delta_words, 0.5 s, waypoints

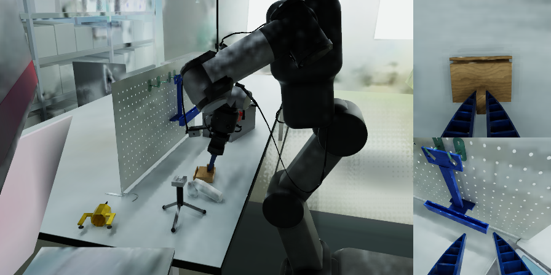R 31 294 1527, -81 57 -11, -14 0 99, 38. L 14 534 1156, -25 97 4, 14 0 99, 12. Camera 575, 0 34 94, 100 0 0

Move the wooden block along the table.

R open 1 L left 1 up 24 away 9 cw 5 close 12
